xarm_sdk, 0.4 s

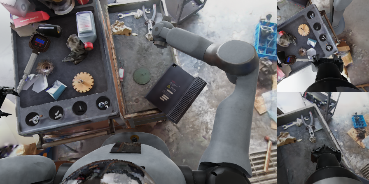R 652 -147 -145, 33 -9 -94, -26 -97 0, 6. L 231 449 129, 0 0 -100, -97 26 0, 70. Camera 101 -27 868, 25 1 -97, 2 -100 0
right.set_servo_cartesian([651.6, -147.3, -144.8, -179.9, -20.2, -15.2])
right.set_gripper_position(50)
left.set_servo_cartesian([231.0, 449.3, 129.5, -179.9, 0.0, -105.1])
left.set_gripper_position(583)

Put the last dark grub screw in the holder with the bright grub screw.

right.set_servo_cartesian([651.7, -146.4, -117.3, -179.4, -20.5, -13.3])
right.set_gripper_position(0)
left.set_servo_cartesian([231.0, 449.4, 129.5, -179.9, 0.1, -105.1])
left.set_gripper_position(586)
